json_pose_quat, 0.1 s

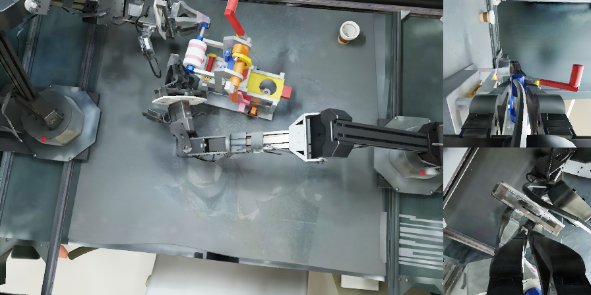R 162 165 134, 95 30 10, -26 59 76, 0. L 246 98 161, -14 -99 0, 1 -1 100, 11. Camera -196 22 919, 19 1 -98, 9 -100 1
{"right": {"position": [0.162, 0.165, 0.134], "rotation": [0.617, 0.188, 0.645, 0.410], "gripper": 0.000}, "left": {"position": [0.246, 0.098, 0.161], "rotation": [0.703, 0.707, -0.048, -0.053], "gripper": 0.011}}

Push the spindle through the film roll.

{"right": {"rotation": [0.616, 0.189, 0.645, 0.411]}, "left": {"position": [0.234, 0.099, 0.163], "rotation": [0.702, 0.707, -0.055, -0.057], "gripper": 0.009}}
